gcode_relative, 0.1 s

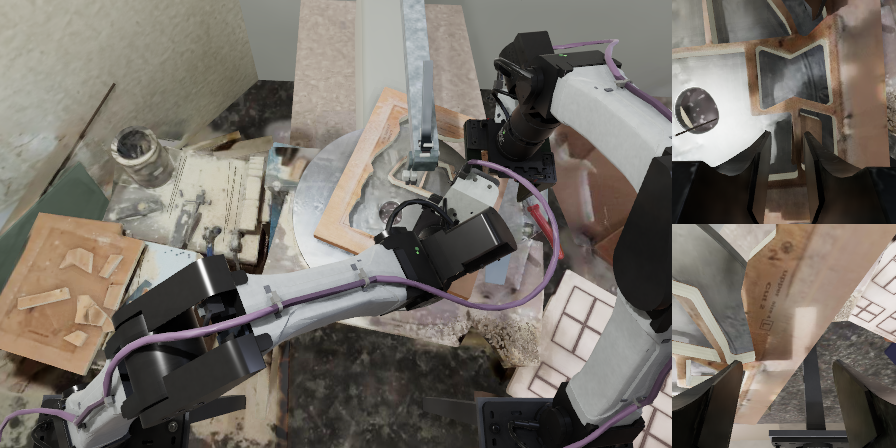R 351 -256 39, 0 2 -100, -3 -100 -2, 75. L 270 -156 31, 60 -32 -73, -48 -88 -1, 27. Camera 55 1 738, 32 0 -95, 1 -100 0

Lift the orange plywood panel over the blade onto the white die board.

T1 G91 G1 X0.5 Y0.3 Z-3.4 A0.0 B0.0 C0.0 S74.8
T2 G91 G1 X0.0 Y0.0 Z0.0 A0.0 B0.0 C0.0 S25.9
